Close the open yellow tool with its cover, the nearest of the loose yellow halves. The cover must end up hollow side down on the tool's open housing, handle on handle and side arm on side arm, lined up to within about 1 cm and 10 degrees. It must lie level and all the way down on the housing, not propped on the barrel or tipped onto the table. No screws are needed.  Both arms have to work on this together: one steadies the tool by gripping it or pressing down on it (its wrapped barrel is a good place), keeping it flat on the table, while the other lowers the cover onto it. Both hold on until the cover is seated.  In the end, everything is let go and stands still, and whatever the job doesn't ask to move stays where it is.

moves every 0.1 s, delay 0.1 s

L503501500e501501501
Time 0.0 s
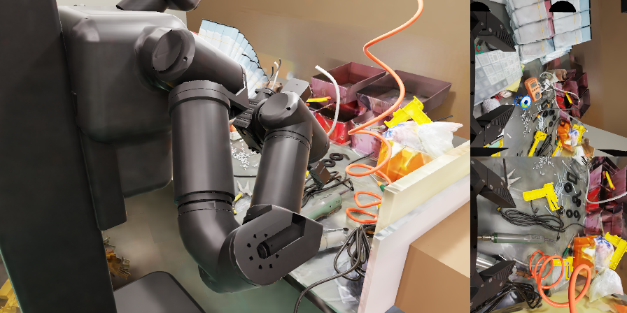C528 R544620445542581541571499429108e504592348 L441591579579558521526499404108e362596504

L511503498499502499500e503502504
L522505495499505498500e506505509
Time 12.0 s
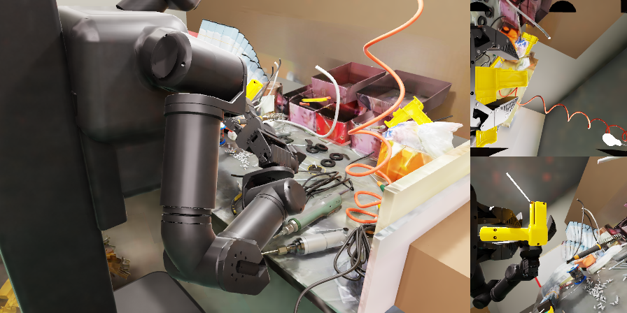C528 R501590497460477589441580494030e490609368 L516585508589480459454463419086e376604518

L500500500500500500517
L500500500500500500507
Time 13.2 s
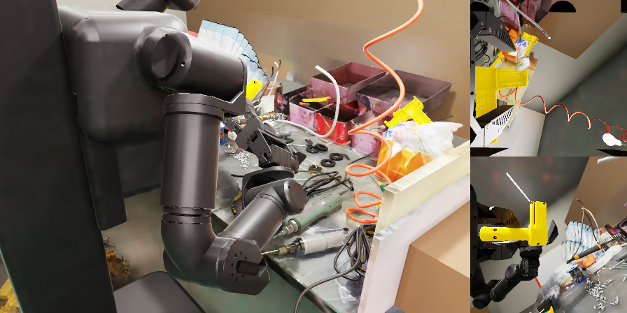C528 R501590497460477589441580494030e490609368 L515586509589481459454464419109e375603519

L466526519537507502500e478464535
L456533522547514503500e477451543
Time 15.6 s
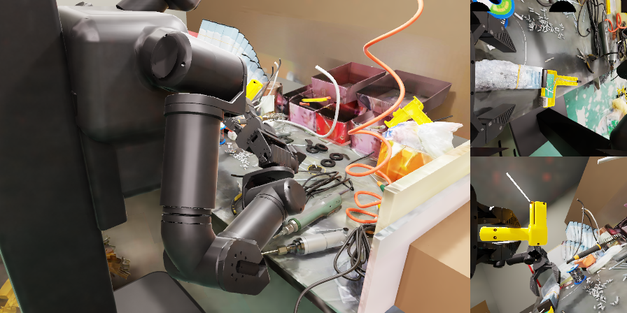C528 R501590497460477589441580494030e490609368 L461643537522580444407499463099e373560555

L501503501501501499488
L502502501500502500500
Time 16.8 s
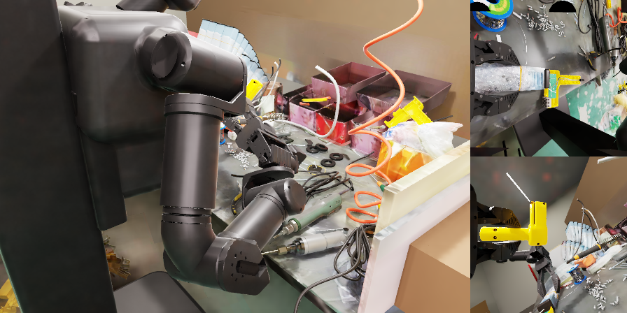C528 R501590497460477589441580494030e490609368 L462645538519580443406500467054e379555560

L501500499500500500460
hold
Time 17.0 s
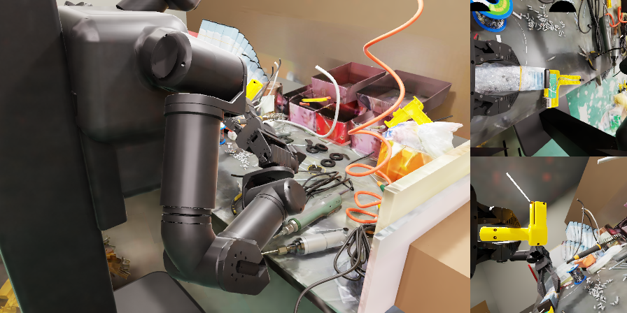C528 R501590497460477589441580494030e490609368 L462645538519580443406499467054e379555560

hold
hold
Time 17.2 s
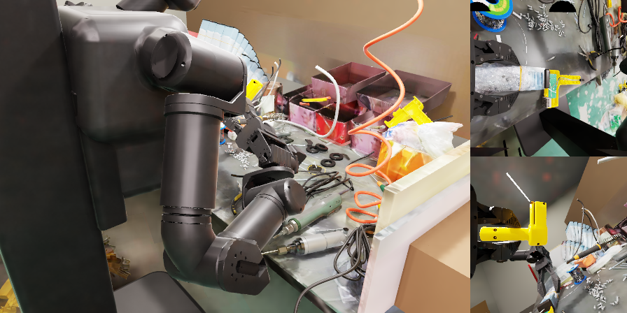C528 R501590497460477589441580494030e490609368 L462645538519580443405499467054e379555560

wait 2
R493501502500497496490e506501502
R474505506498490487490e520502507
R455514508495482475490e538502513
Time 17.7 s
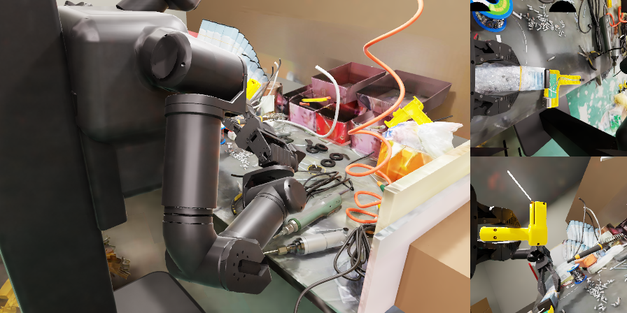C528 R498591498456480588445583491030e492609369 L462645538519580443406499467054e379555560

R448524505494478465490e552499518
R457537498492477458490e560494520
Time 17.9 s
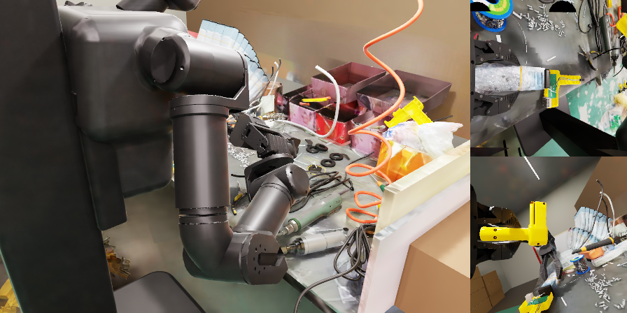C528 R488596499442495581465591480030e500609371 L462645538519580443406499467054e379555560

R474546491491479456490e560488520
R495546488493483459490e554484518
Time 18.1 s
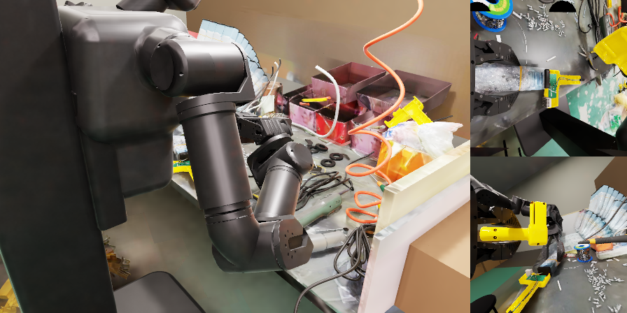C528 R480605498432521570498595470030e512608375 L462645538519580443406499467054e379555560

R508539489494488466490e543484513
R510523493496493479490e527488508
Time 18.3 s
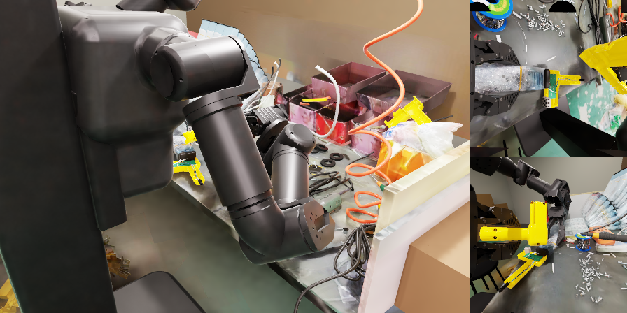C528 R480615496434543561527590466030e522605378 L462645538519580443406499467054e379555560

R505507497499497492490e511495504
R502502499
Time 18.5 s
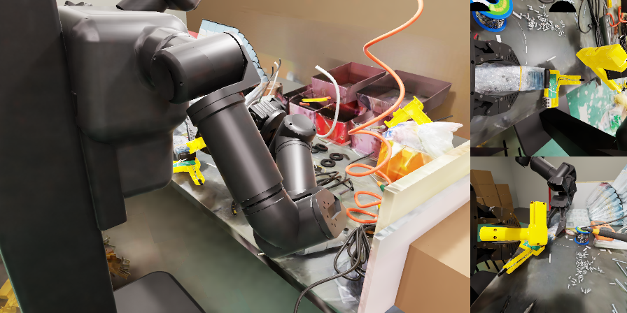C528 R481619494436552557538586465030e526603379 L462645538519580443406499467054e379555560

hold
hold
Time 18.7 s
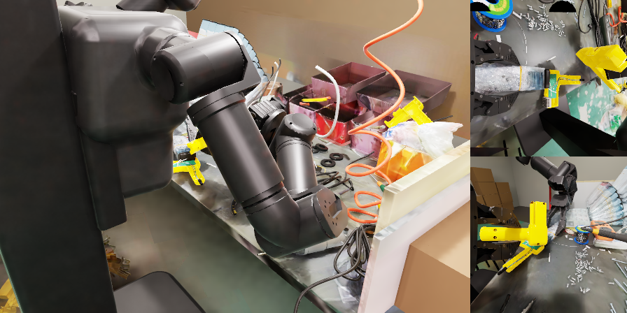C528 R481619494437553557540585466030e527603380 L462645538519580443406499467054e379555560

hold
R498501500500498498490e501500504
R490502501501494494490e505501513
R480504503502489489490e509502525
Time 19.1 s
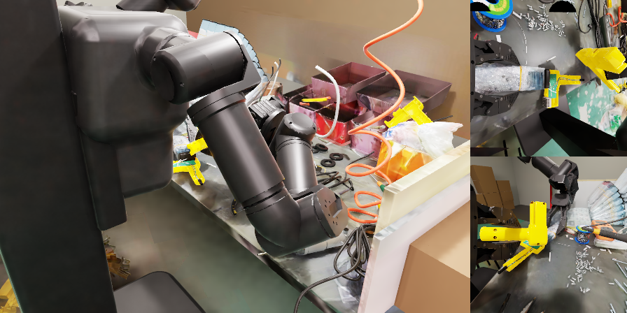C528 R481620494437554556543584466030e527603381 L462645538519580443406499467054e379555560

R473507503503483483490e513501537
R472509502504479478490e517498547
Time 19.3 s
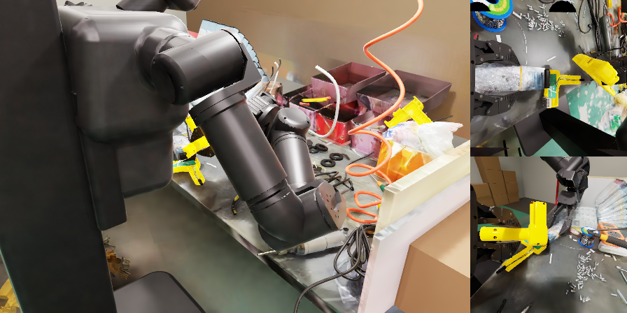C528 R476621494438560550554579471030e529603386 L462645538519580444406499467054e379555560

R476512502506476473490e519493553
R483516502507475469490e520487556
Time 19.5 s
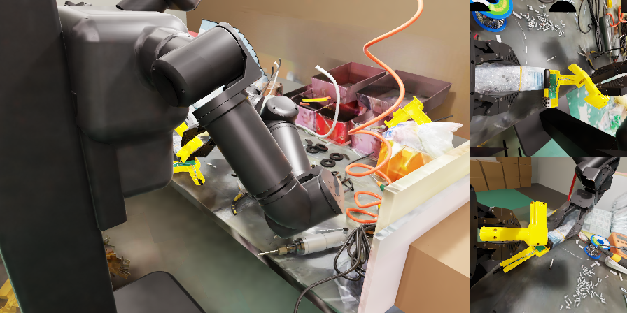C528 R472623494440567545566572480030e532603393 L462645538519580444406499467054e379555560

R493518502507476467490e519481556
R503518503507477466490e517477553
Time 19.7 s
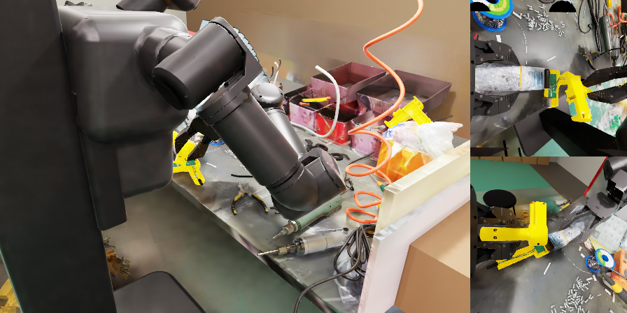C528 R468628495453580537586551500030e537600407 L462645538519580443406499467054e379555560

R511516504508479467490e515474548
R516511506507483471490e512475539
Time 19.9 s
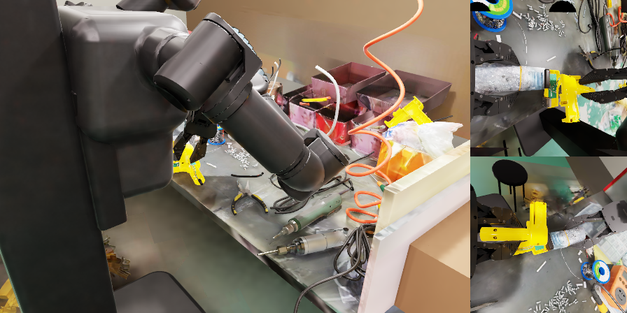C528 R469631495464586535593534512030e539596415 L462645538519580444406499467054e379555560

R516507505506487477490e508479529
R510504504504492486490e505486518
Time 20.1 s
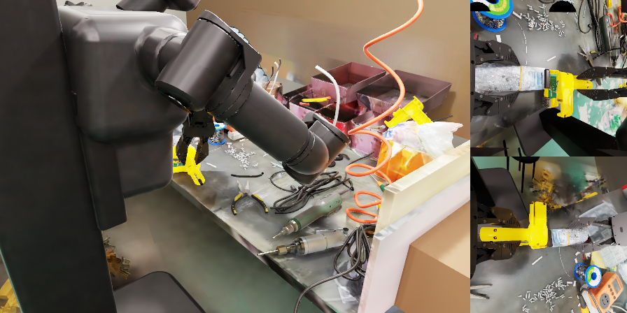C528 R473634496481591536596509528030e542591424 L462645538519580444406499467054e379555560

R504502502501497494490e502494508
hold
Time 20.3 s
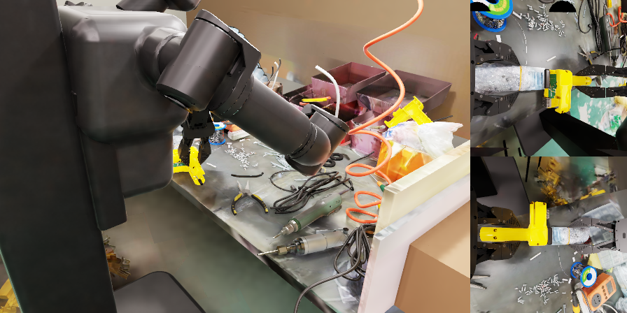C528 R475635497487592537595501532030e543588427 L462645538519580444406499467054e379555560

hold
hold
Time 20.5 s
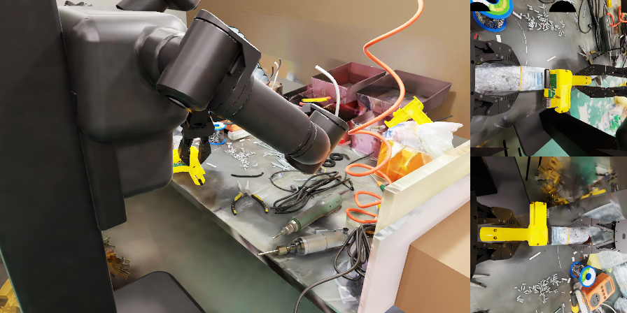C528 R475635497487592538595500532030e543588428 L462645538519580444406499467054e379555560

hold
R500502500
R500505501
R499506501e507490501
R498506500e509487502
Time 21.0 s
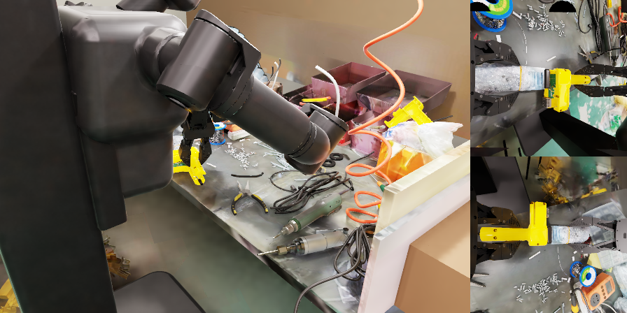C528 R475635497488592538595499532030e543588428 L462645538519580444406499467054e379555560

R503504501
R501503501
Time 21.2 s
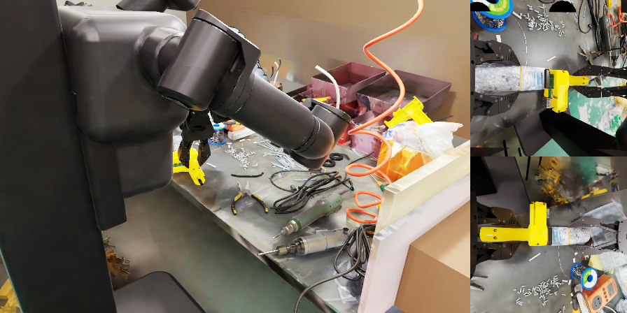C528 R474637497487592537595500532030e544585429 L462645538519580444406499467054e379555560

R500503501
R500504501e505492501
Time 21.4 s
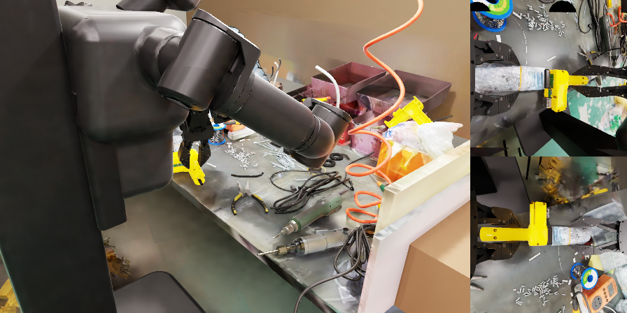C528 R475637498488592538595499532030e545585429 L462645538519580444406499467054e379555560

R500504500e506490502
R503503500
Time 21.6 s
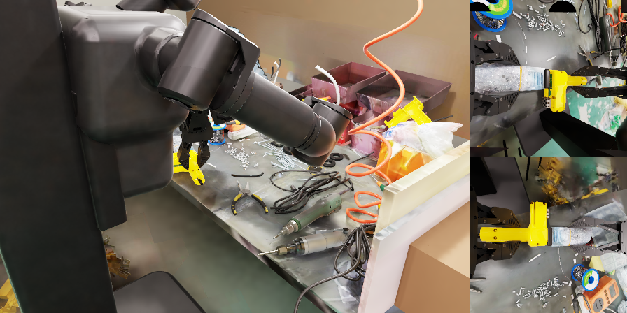C528 R474638498487592537595500532030e545584429 L462645538519580444406499467054e379555560

R501502500
R499502500
